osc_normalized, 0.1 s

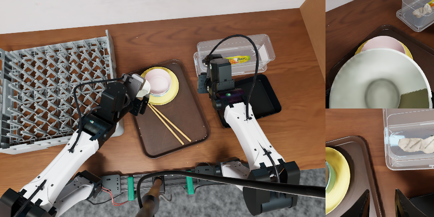R 358 -215 161, 66 6 -74, 0 -100 -9, 25. L 313 36 195, 65 -46 -60, -59 -81 -2, 74. Camera 20 -27 906, 29 -2 -96, -10 -100 -1

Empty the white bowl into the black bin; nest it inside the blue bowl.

[-0.036, -0.085, 0.019, -0.017, -0.004, -0.030, 0.44, 0.003, -0.003, -0.045, 0.002, 0.005, -0.005, 0.26]
